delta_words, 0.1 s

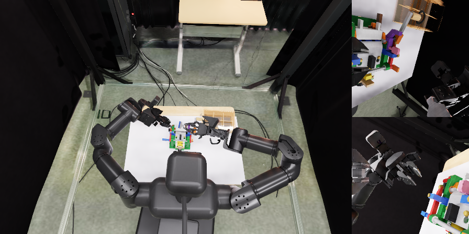R 68 1047 480, -92 25 31, -20 38 -90, 13. L -40 1146 543, 84 41 -36, -20 -39 -90, 20. Camera 1337, 1 89 46, 100 -1 0

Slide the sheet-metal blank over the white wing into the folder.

R right 0 tipaway 0 close 13 L right 37 up 18 near 12 tipaway 9 cw 3 tipright 13 close 1
